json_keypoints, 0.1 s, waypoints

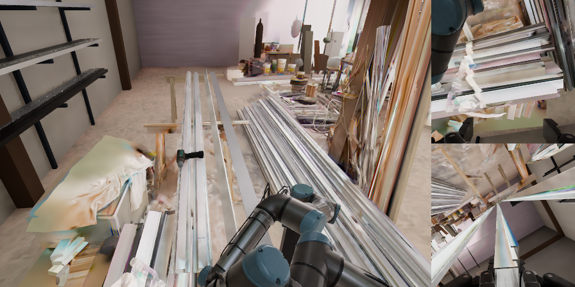R 309 61 954, 24 -97 9, 81 25 52, 28. L 372 442 1188, 51 -1 -86, 0 100 -2, 88. Camera 255 727 1855, 19 -85 -49, -98 -21 0
{"right": {"points": [280.5, 176.6, 943.3, 289.7, 54.5, 941.4, 329.1, 66.7, 966.7]}, "left": {"points": [310.6, 444.0, 1290.9, 371.5, 496.1, 1186.7, 371.5, 388.6, 1188.4]}}

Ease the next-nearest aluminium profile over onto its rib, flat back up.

{"right": {"points": [274.4, 173.5, 935.5, 294.0, 54.7, 935.8, 305.6, 58.3, 951.7]}, "left": {"points": [310.6, 444.0, 1290.9, 371.5, 496.1, 1186.7, 371.5, 388.5, 1188.4]}}
